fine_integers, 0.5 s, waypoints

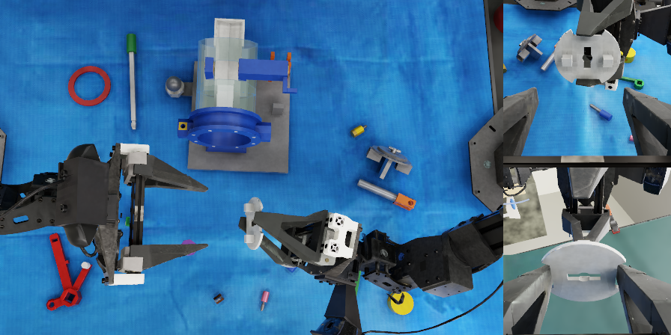R -111 -21 222, 24 92 30, 4 -32 95, 41. L -106 46 245, 0 -95 -31, -100 -2 5, 56. Camera -168 -2 809, 21 -2 -98, 1 -100 2
-11127,-2057,22219,3262,17672,24438,4148,-10631,4614,24486,14733,-13957,10122,5557

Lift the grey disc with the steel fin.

-11132,-2056,22220,3275,17665,24459,0,-10863,4698,24485,14615,-14078,10112,5606
